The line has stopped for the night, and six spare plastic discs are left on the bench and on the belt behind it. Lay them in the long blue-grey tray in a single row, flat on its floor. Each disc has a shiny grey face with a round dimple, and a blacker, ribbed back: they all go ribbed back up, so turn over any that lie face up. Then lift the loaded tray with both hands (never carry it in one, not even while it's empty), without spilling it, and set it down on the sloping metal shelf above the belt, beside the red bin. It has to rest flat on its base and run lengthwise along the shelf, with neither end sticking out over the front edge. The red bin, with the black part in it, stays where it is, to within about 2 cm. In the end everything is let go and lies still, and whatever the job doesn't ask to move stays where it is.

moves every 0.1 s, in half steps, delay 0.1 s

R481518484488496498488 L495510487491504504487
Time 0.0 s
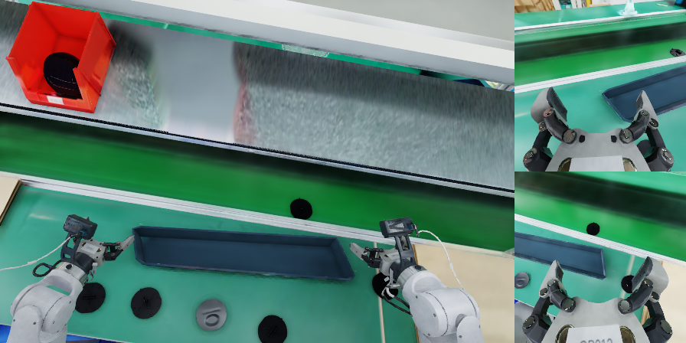C557 R600690323483559579598504518127e634699215 L428714334531529590595499467126e405726204

R464538468476494495488 L489522475482506511488
R458540463475492493492e520430482 L483522472481506513492
R458540463477492491500e518426483 L486522471483508513500
R463544462476492489500 L484524470481508513500
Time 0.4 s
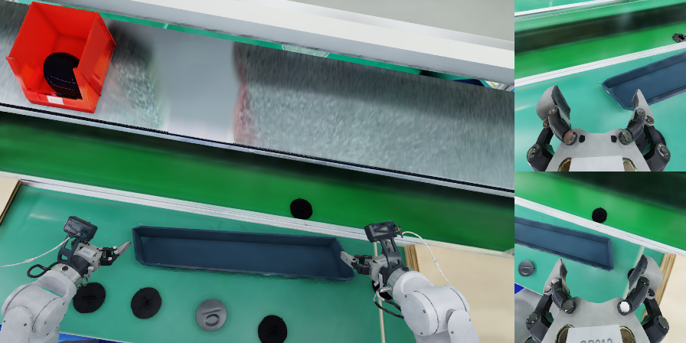C557 R592698316482572567597503522115e636693215 L426719329533543584593501462114e401723203

R458542463475492493500 L485522473481506513500
R452536466476492495500 L483522472481506513500
R450538463476490495500e498480528 L484524468481508513500
R454538466477490493500 L483524472481506513500
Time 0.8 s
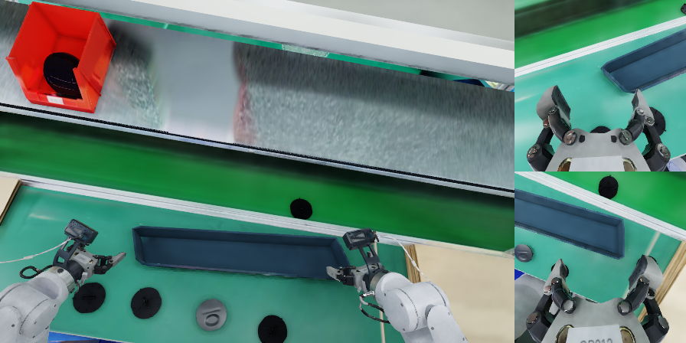C557 R583708308481584551596504528115e636690220 L423724322534557575590503457114e396718202

R462538466477492491500 L483526472481506513500
R459540461475492493500 L484524470479508512500
R460538463475492493500 L484524470481506513500
R460538465479492492500 L483522474481506513500
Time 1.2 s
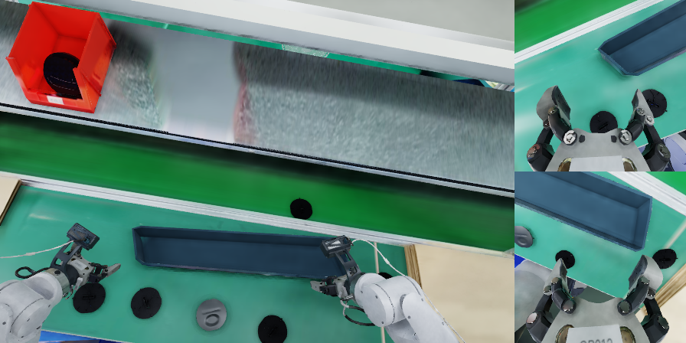C557 R574716300483592534595506532115e636683224 L420729316531569565588505453114e391712202

R460540463482494490500 L486524471479508512500
R457542461481492492500 L483524472481506513500e464448499
R455542460485492491500 L484526470481506513500e462440496
R455544460487494491500 L482528468479508514500
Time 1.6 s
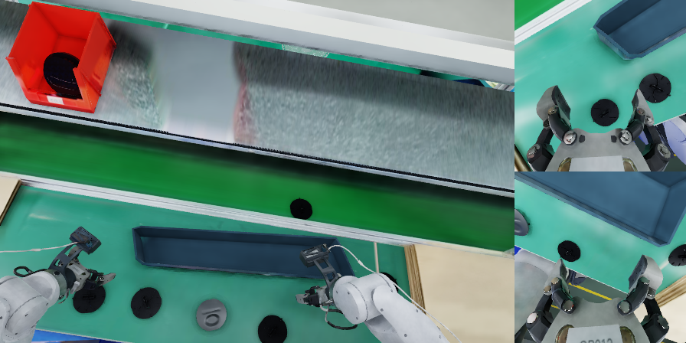C557 R566724293487597522594504535115e634678231 L418734310528580553585505447114e386706203

R455544458489492492500 L482526470479508512500
R455544458489492492500 L484524470481506513500
R453546458487492493500e479480543 L486526471479506512500e470438506
R455546458487494493500e476474546 L488526469480508510500e467426510
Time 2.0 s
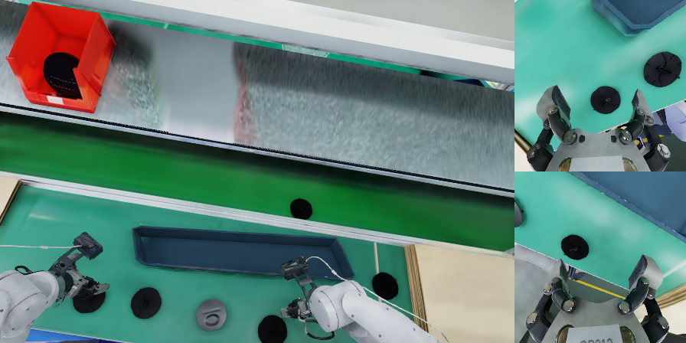C557 R556733285491599513592503539115e631677240 L415739304524589540582503443114e381697204

R461544462490494490500 L480528469479508514500
R461540462489494492500 L484526470481506513500
R466536469491494494500 L489520475484506509500
R473530474491494496500e474482536 L492516480486504507500e487456512
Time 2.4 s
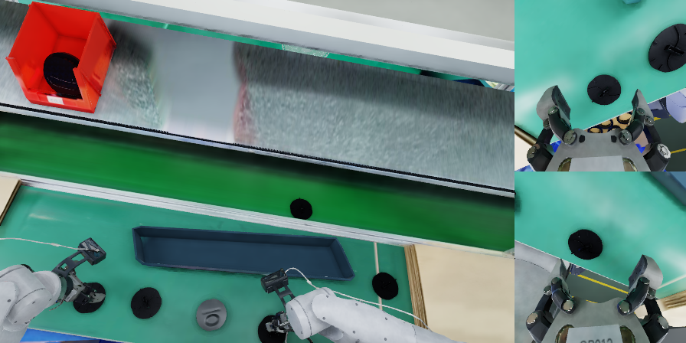C557 R549741278496600506591501542115e626674248 L412743299518595527579502438114e377687207

R485518485495496497500e483472521 L492510490493502505500e488456508
R493512494 L492510488493504505500
R487512491498500498500 L491512484491504506500
R486514487495498497500 L493512486491502506500
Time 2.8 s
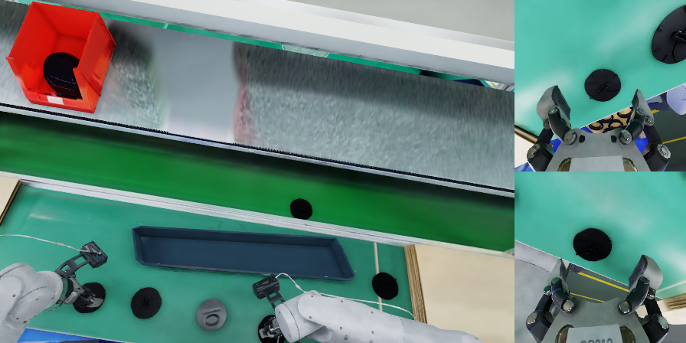C557 R545745275498600504590500544115e622671253 L411745296515597521577502436114e376681209

R488512489e482476517 L494510489491502504500
R491510492e485468513 L494508489493502503500e494472509
R496506497501498496500 L496508491495502503500e494472507
R495506495 L494508491495502503500
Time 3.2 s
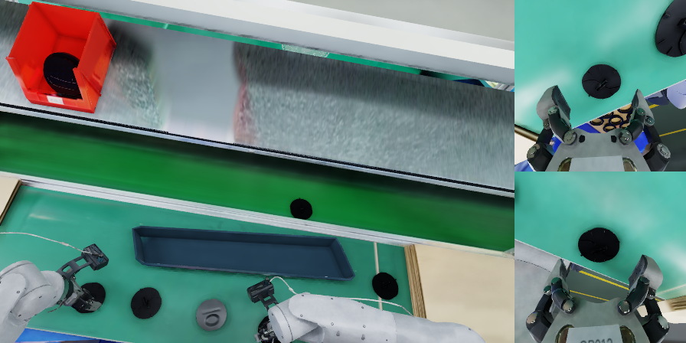C557 R543747273499600501590500545115e619668256 L410747294513598516576501435114e375678210

R493508494498498500500 L496506491493502503500
R493508494496500499500 L495506493495502503500
R496506497e491482506 L497504495
Re493482503 L499504496
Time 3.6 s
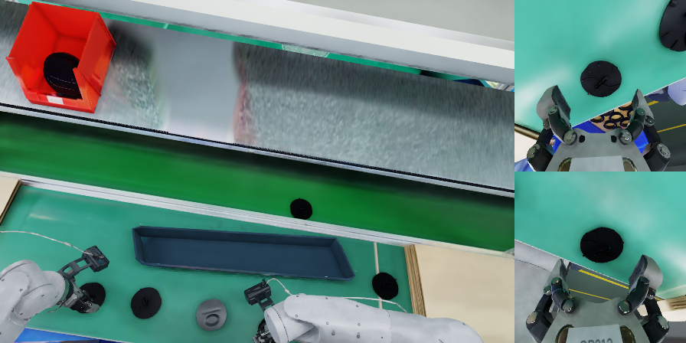C557 R542748271500600499589501545115e618667257 L409748293511598513576500434114e375675211

R503500505 Le499490504
Le499490504
hold
hold
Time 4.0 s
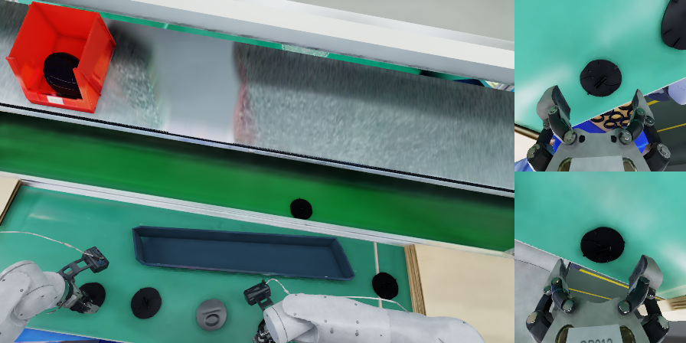C557 R542748272500600499589500545115e617666257 L409748293511598513575500434114e374675211

hold
hold
R502512502 L502512500
R503524505 L504524501
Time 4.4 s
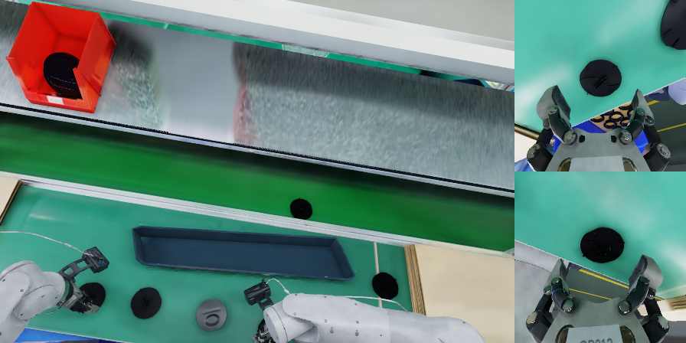C557 R542749273500600500589500545115e617666258 L409749293512598514575500434114e374674212

R504528501 L503528496496500501500
R504524499 L501526496
R503518496 L498518498
R501514496e495492503 L498514498
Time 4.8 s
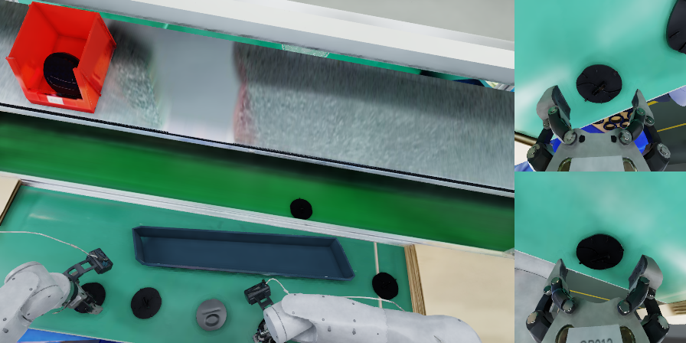C557 R543753273500600500589500545115e617668258 L410753292511599512575499434114e374673214

R500508498500500500460e495490503 L498508500500500500460
R502502500502500498460 L498504500500500500460
R500500500500500500460 L498502500500500500460
R498500498500498500479 L498502500500500500479
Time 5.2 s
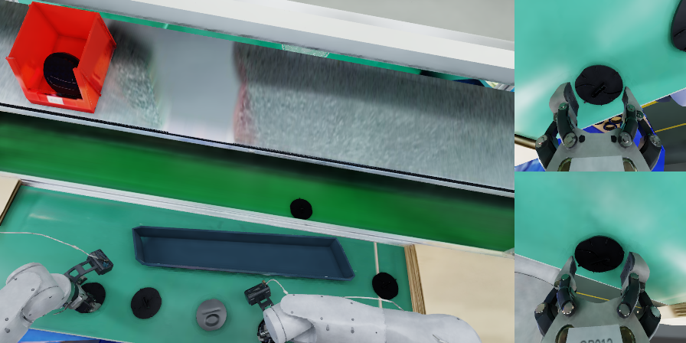C557 R543754273500600501589500545075e616667258 L410754293511599512575500434074e374673214

R500500498500500500488 L500502500500500500489
R500500498500500500488 L500502500500500500489
R500500498500500500488 L500502500500500500489
R500480498 L500482500
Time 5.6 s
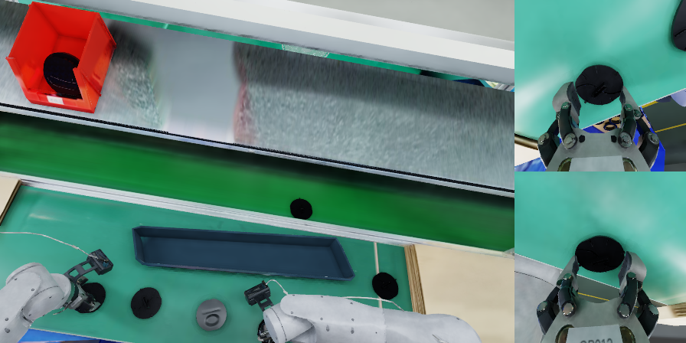C557 R543754273500600501589500545075e617666258 L410754293511599512575500434073e374673213

R500462498 L500462500
R497426504 L501426504
R499402504 L501400506
R498434508 L500430510
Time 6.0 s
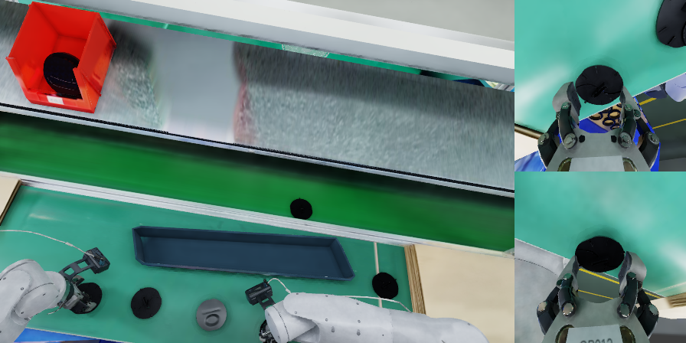C557 R543740272500600500589500545075e617661256 L410740292511599511575499434073e374674212

R496476507e500476492 L500474510
Re496488499 Le500490500
hold
hold
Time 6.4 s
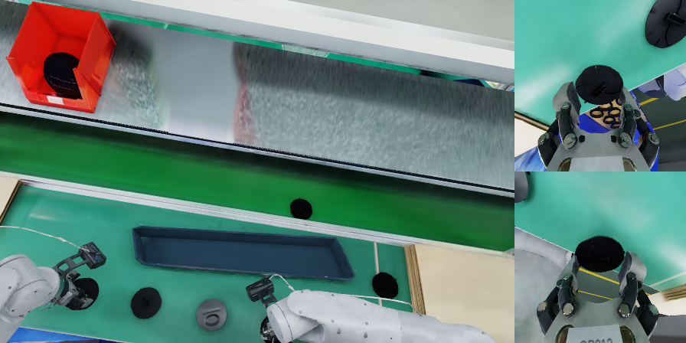C557 R543738273500600501589500545075e617657255 L410739292511599512575499434073e374674211

hold
hold
hold
R495496525498504500490 L523496517500492500490
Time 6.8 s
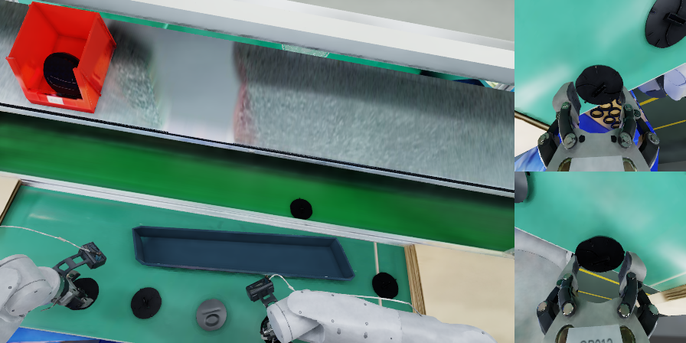C557 R543738273500600501589500545075e616657255 L410739292511599512575500434073e374672214

R489494553498510500490 L548492536500484500490
R487492565500512500490 L553492541500484500490
R485492564500510500490e470478518 L553492541500484502490
R485492566500512500490e466474518 L553492541500482502490
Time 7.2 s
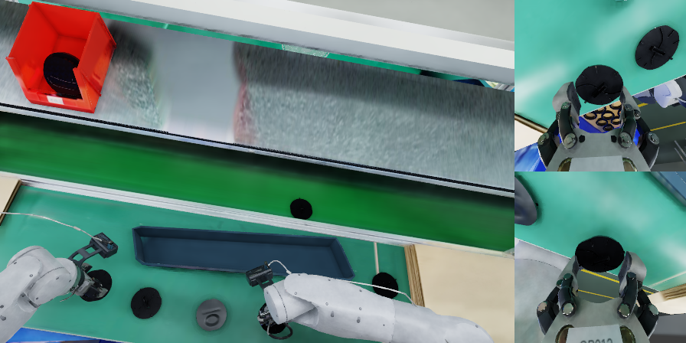C557 R540737285500600499592500538075e612655259 L422737301510599514584499446073e375663226

R490492569502512500490 L551494539500484502490
R490492567502512500490 L551496541500484502490
R489492567500512500490 L553494543500484502490
R487492563500510500490e462482519 L551492541502484502490
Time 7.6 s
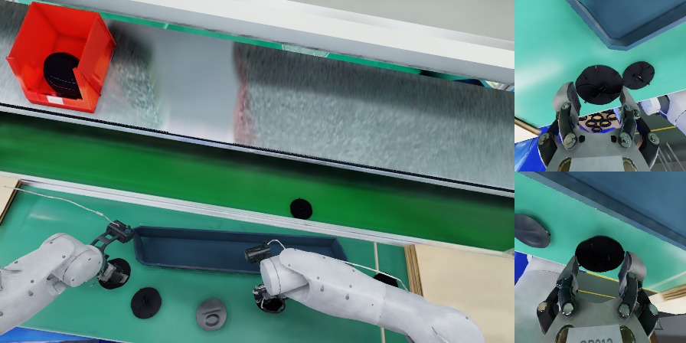C557 R538735297500600500595500532075e606653263 L432735308508599514590499456073e380654239

R487492565500512500490e458480518 L553492543502484502490
R490492569502512498490 L556492544500482500490
R489492567502512500490 L553492543502484500490
R487494563500512500490 L553494543502484500490
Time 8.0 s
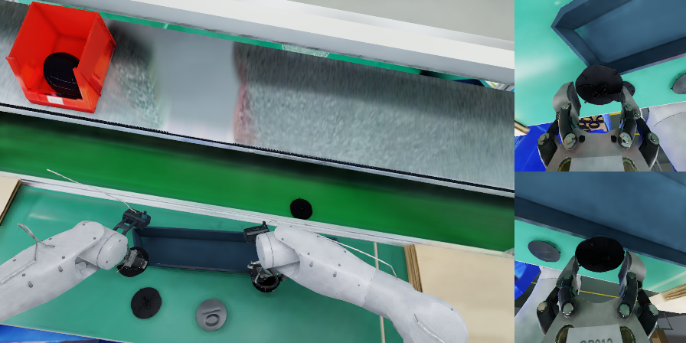C557 R535734309500600500597500525075e598651267 L442734316506599516595500469073e387648252

R487496567498512500490 L556494544500482500490
R487496565500512500490e449494518 L554494544500482500490
R491508555500512500490e454498517 L551502541502484500490
R496516552502510498490 L547510538502484500490
